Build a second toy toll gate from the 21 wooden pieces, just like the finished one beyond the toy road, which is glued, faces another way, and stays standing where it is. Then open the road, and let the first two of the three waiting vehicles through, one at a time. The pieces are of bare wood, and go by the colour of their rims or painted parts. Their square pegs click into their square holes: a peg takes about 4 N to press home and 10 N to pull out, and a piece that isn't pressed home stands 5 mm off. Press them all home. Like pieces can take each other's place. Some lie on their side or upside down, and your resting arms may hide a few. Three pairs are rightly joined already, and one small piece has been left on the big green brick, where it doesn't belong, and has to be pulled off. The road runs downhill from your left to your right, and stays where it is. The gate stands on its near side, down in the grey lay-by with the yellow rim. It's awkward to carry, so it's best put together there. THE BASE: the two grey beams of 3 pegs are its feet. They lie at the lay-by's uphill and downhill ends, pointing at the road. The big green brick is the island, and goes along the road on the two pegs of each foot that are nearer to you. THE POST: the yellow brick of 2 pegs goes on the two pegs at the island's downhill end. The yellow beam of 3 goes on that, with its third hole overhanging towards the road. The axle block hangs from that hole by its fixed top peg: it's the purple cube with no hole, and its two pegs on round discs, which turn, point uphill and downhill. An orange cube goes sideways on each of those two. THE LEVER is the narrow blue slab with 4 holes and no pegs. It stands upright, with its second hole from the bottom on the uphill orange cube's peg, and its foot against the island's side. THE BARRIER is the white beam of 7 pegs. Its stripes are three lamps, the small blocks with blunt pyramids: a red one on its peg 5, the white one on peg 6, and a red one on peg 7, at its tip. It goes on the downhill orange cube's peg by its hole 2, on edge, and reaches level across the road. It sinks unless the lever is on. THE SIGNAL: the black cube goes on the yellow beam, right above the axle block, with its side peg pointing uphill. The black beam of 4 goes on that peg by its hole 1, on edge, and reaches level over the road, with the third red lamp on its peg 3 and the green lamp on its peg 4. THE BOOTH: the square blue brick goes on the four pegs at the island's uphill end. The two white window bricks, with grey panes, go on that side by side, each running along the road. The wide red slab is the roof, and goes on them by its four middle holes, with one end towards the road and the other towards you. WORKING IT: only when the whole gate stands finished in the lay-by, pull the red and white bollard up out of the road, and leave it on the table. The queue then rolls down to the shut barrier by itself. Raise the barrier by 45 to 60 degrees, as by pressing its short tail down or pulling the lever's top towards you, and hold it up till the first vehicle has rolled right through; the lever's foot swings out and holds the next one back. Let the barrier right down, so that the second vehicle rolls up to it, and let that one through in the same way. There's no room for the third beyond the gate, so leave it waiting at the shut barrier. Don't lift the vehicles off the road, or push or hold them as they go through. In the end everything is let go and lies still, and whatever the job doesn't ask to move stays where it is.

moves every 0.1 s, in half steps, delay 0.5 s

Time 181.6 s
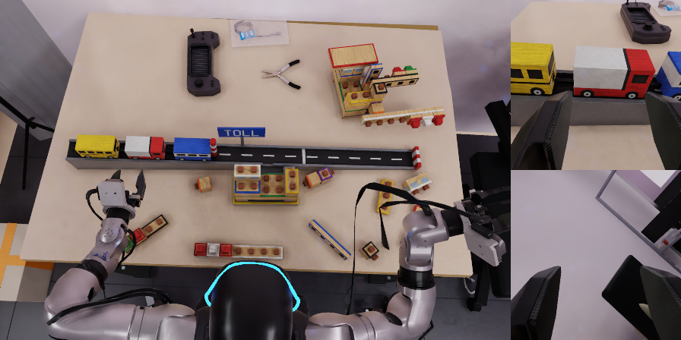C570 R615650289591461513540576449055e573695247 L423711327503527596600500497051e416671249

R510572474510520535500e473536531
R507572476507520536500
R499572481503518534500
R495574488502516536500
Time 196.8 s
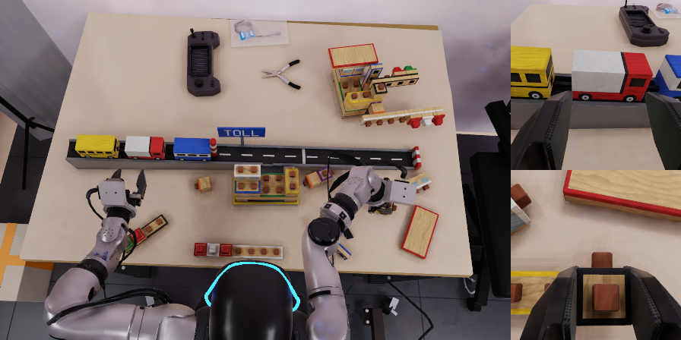C570 R586737312562577484475500403031e532692283 L423710327503526596600500497051e416671249

R491518495497498505490
R491518495497498505490
R497506498499500502490
R500496500501502498490
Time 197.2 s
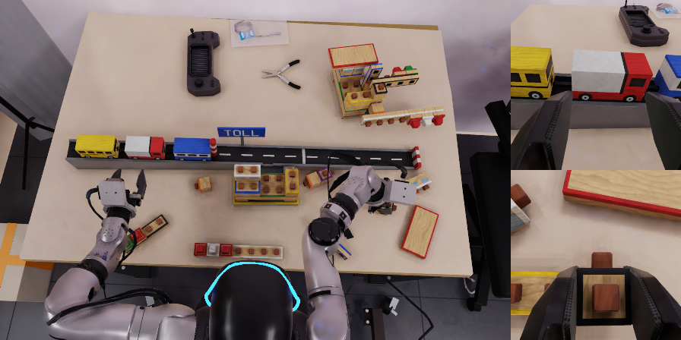C570 R586737312562577484475500403031e532692283 L423710327503526596600500497051e416671249

R500498500500500500521
R498500499500500500521
R500500500500500500518
R502496501
R502494501
R501494503
R502494501
R500494504
R501496503
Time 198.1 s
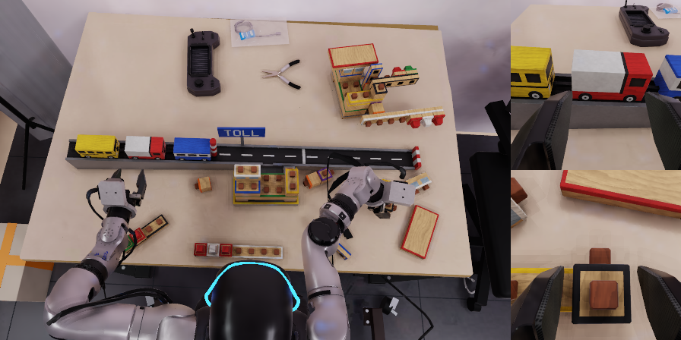C570 R586738311561578483475499403051e532692283 L423710327503526596600500497051e416671249

hold
hold
hold
R522480499506498490500
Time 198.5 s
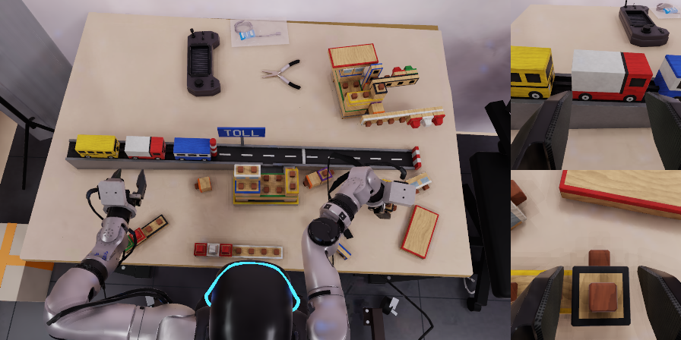C570 R586738311561577483474500403051e532692283 L423710327503526596600500497051e416671249

R541462496513496482500
R565462487515494474500
R577472482517492471500
R566482485512492475500
R566484485510490474489
R572486486511486469489
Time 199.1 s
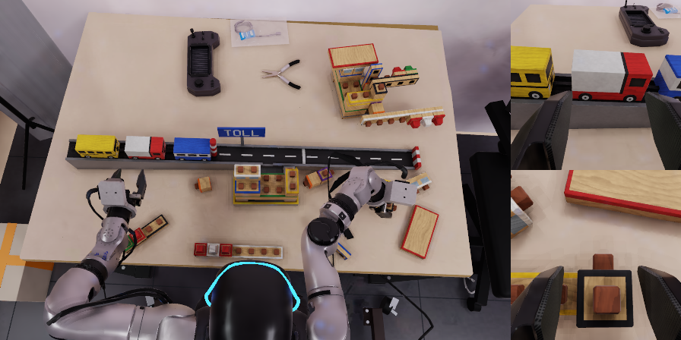C570 R589735311565575487475504403051e532692283 L423710327503526596600500497051e416671249

R560488484508488474493
R558480487509486473500
R563472487511482469500
R565466484509476464500
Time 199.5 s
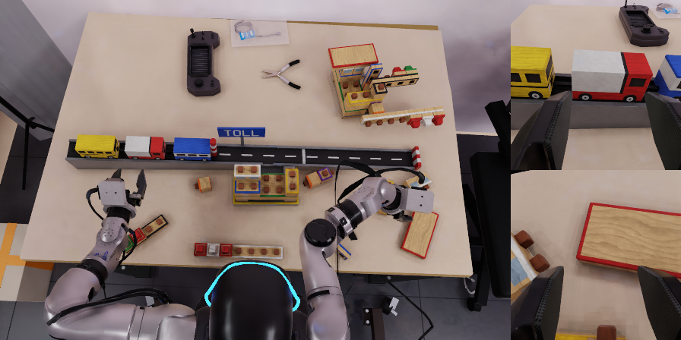C570 R600731309575566497482517403047e532695282 L423710327503526596600500497051e416671249

R558460487508474463500
R546456492507472465500
R539454497506472466500
R529452498503470467500
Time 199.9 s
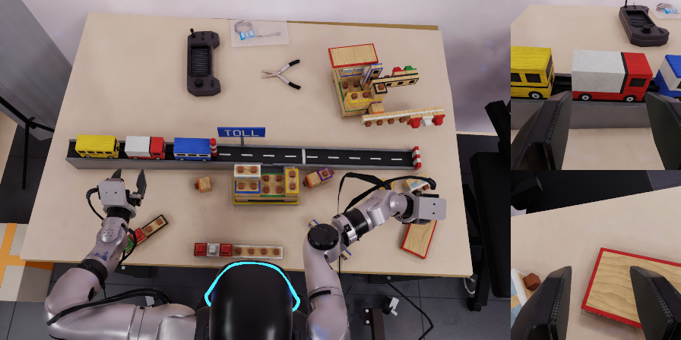C570 R612730307585552508494524403041e534699280 L423710327503526596600500497051e416671249

R522452501501468466500
R512454503500468468500
R506456506499466469500
R496456507498466471500e514532467
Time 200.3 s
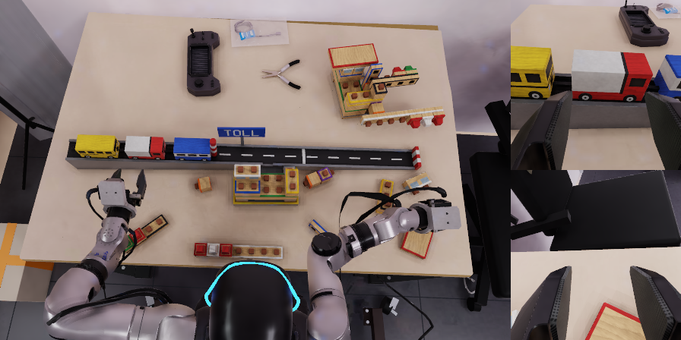C570 R620724306591533525516527405041e537705276 L423710327503526596600500497051e416671249

R492460507497466473500e515530465
R482464511496464475500
R477466512498462476500
R471472511494462478500
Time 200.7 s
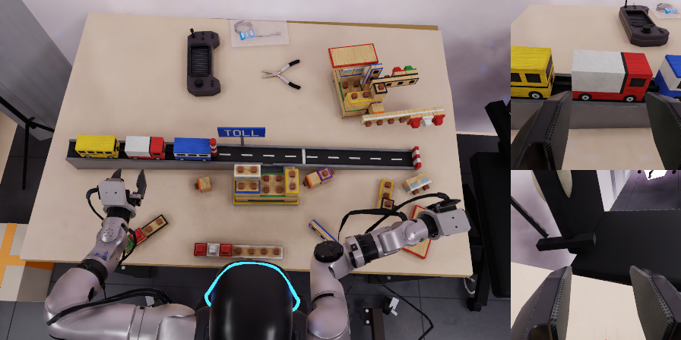C570 R623717307588517544540522411041e539710272 L423710327503526596600500497051e416671249

R467474509494464478500
R461480508491464479500
R458486506490462481500
R453490505489462482500
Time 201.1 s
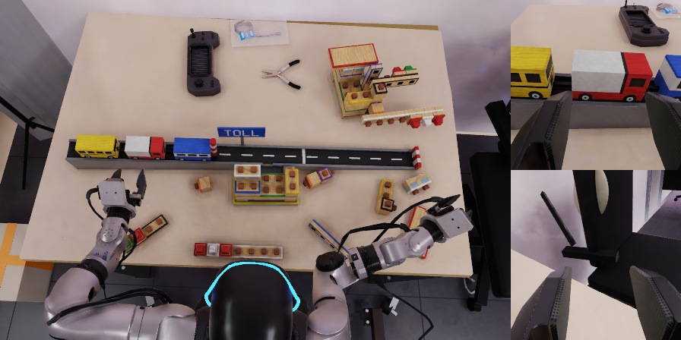C570 R620712309578507562561512422041e541714267 L423710327503526596600500497051e416671249

R450496503488462484500
R447500500489462487500
R444504498489462487500
R443508495488462489500
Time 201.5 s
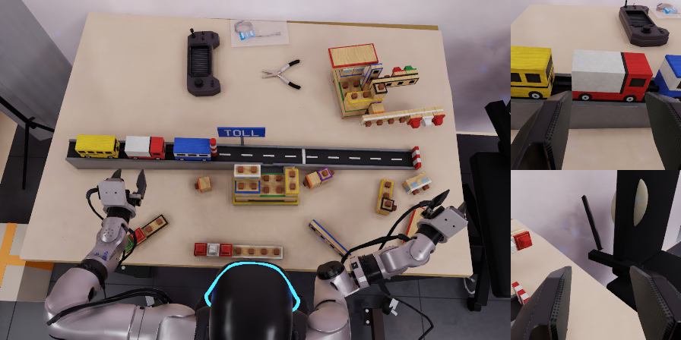C570 R613709312561503579579500439041e543717262 L423710327503526596600500497051e416671249

R440510491485462489500
R438514487484462491500
R440516484484462491500
R439520479485462494500
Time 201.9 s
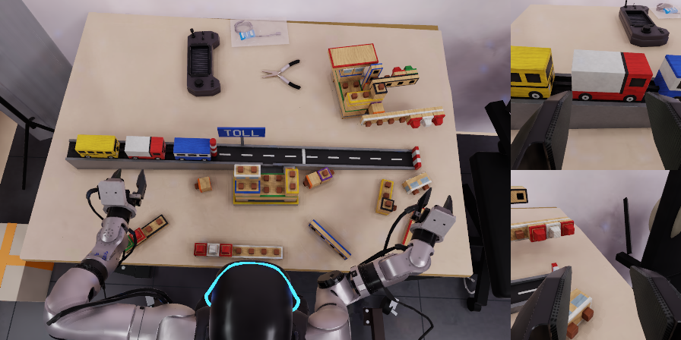C570 R603710315540506591591489461041e543720257 L423710327503526596600500497051e416671249

R438522476485464494500
R436522470484464496500
R436526468483464497500e510508450
R437528461482464499500e515506446
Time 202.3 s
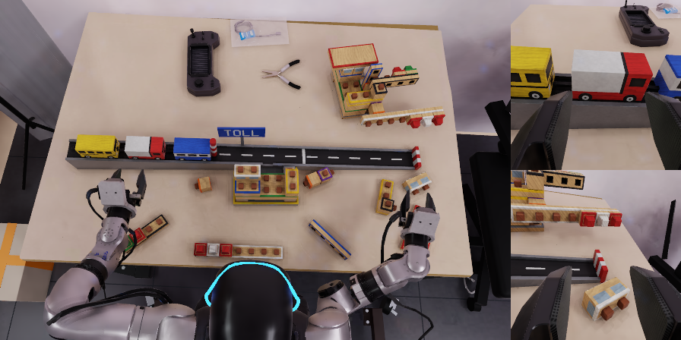C570 R591713315516514598597482486041e544722252 L423710327503526596600500497051e416671249

R435526460482462499500
R436524459481462501500
R440526452481464501500
R442526444480466502500e519492439
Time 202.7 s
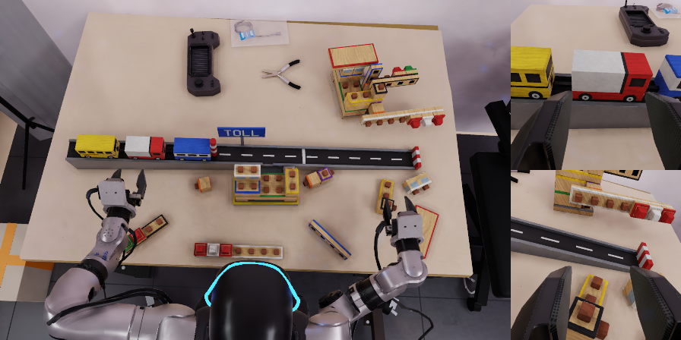C570 R579718312493525597597479512041e545723246 L423710327503526596600500497051e416671249

R443526442479466504500e523488435
R463514460488478505500
R467508465492482507500
R472508461491484504500
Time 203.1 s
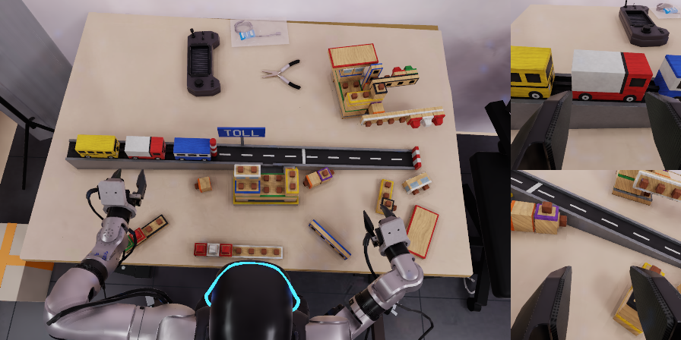C570 R566724306469536588591483539041e547723238 L423710327503526596600500497051e416671249

R473512455487482502500e521482452
R488506468492490502500e525478457
R490502473494492503500
R490498478497494505500
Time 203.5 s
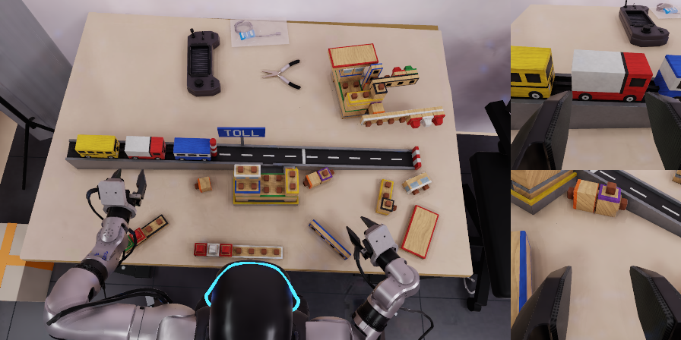C570 R557728299454544577583489555041e550722230 L423710327503526596600500497051e416671249

R494500474495496501500
R497500473495496501500e521476468
R500500477496496500500e524472466
R500498479496496502500
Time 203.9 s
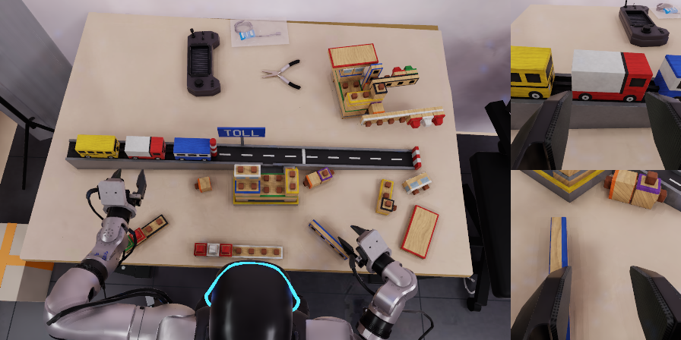C570 R551730294445548568575494565041e552720226 L423710327503526596600500497051e416671249

R498496483498498503500
R504498481496500502500
R506498485e513482477
R509496489e514482480
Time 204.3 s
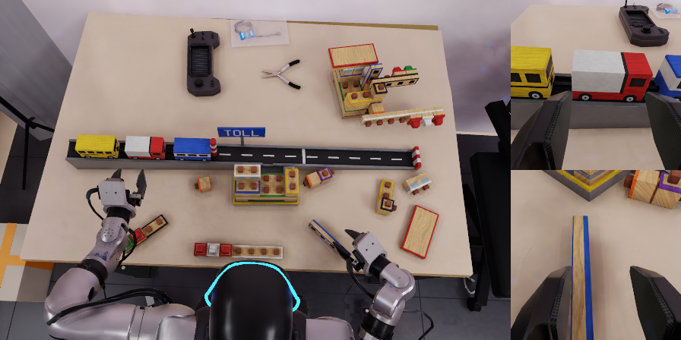C570 R549731290440551562571498570041e554718223 L423710327503526596600500497051e416671249

R511494493
R512492495503506499500
R515494495501506498500
R516494493501506498500
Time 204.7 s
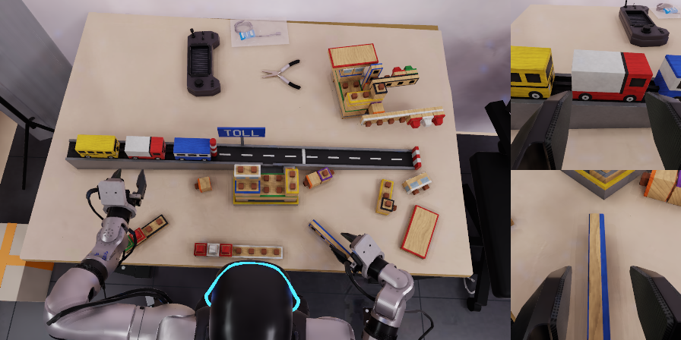C570 R547732289437550559569501573041e556716221 L423710327503526596600500497051e416671249

R514494496
R508496498
R504498498
R503498499
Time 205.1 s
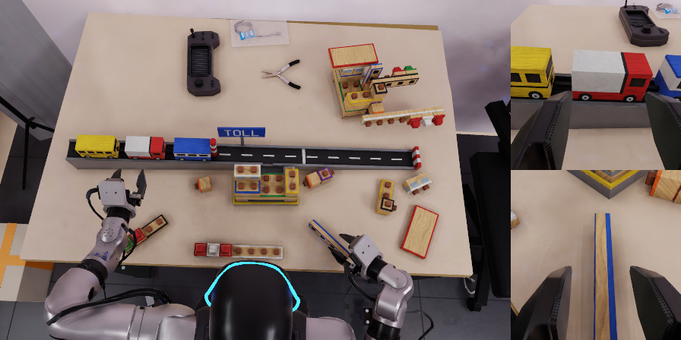C570 R546732288437550559569501573041e557714220 L423710327503526596600500497051e416671249

hold
hold
hold
hold
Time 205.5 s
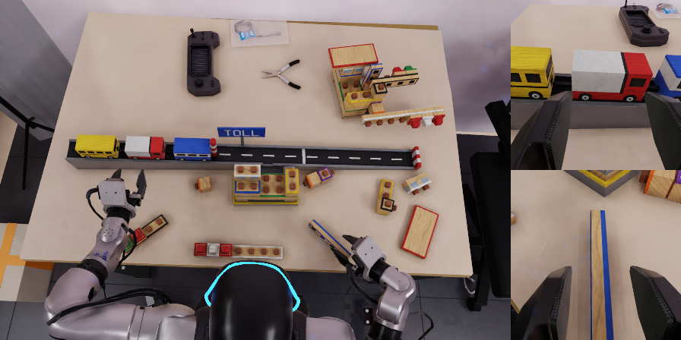C570 R548731288438550560570501571041e557714219 L423710327503526596600500497051e416671249

R493516508
R486528513
R485534514
R487528511
R490524510
R489522507
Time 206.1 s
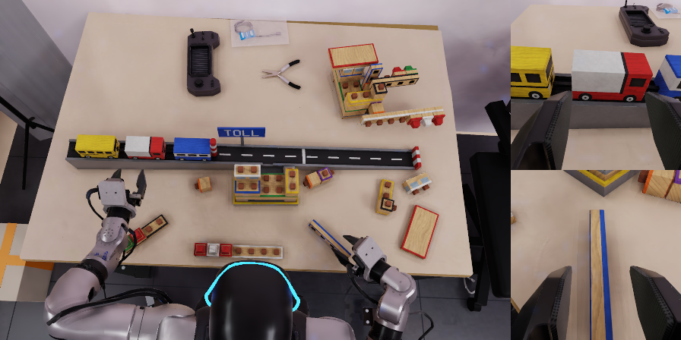C570 R548731288438550561570500571040e557714219 L423710327503526596600500497051e416671249

R490520506
R490518506
R493514505
R493514505
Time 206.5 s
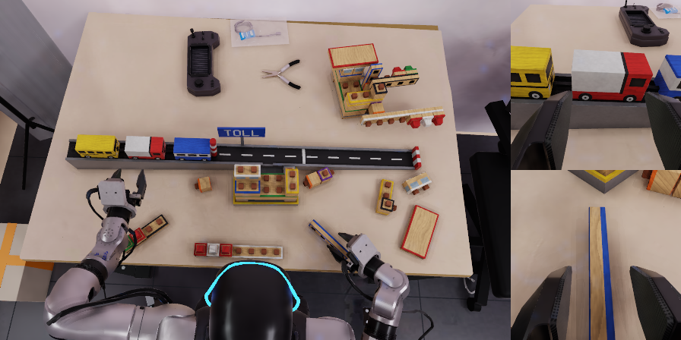C570 R546736291438550561570500571040e556716220 L423710327503526596600500497051e416671249

R493516505
R493512505
R496508502
R497504501500500500460
